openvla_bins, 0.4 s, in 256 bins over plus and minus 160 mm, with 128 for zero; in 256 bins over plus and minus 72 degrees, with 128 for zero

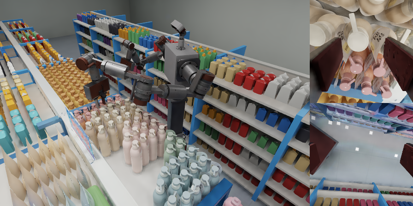R -300 -277 1880, -28 84 46, -76 -49 43, 84. L -335 7 1169, 0 83 56, -55 47 -70, 43. Base. Camera 932, 0 -83 -56

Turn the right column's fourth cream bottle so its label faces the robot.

128 128 128 128 128 128 255 128 135 139 128 115 119 128 128 128 128
